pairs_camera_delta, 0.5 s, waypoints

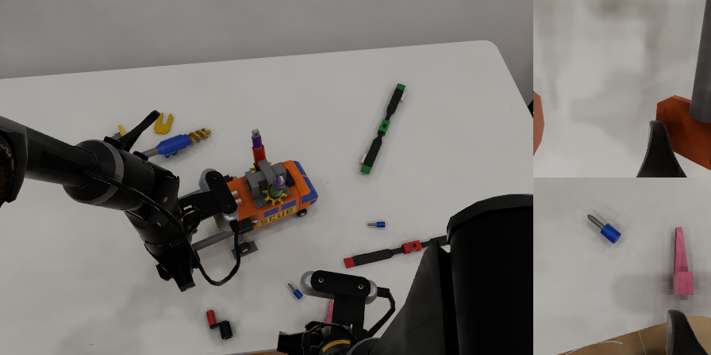R 89 215 643, 5 10 99, 99 15 -6, 27. L -128 117 690, 2 51 86, 43 77 -46, 41. Camera 718, 0 -51 -86

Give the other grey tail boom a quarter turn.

R: position x=+0 y=+0 z=+0 rotation rx=-0.1 ry=-0.1 rz=+0.0 grip=-1 | L: position x=-2 y=+0 z=+9 rotation rx=+0.4 ry=+0.4 rz=+0.3 grip=-38
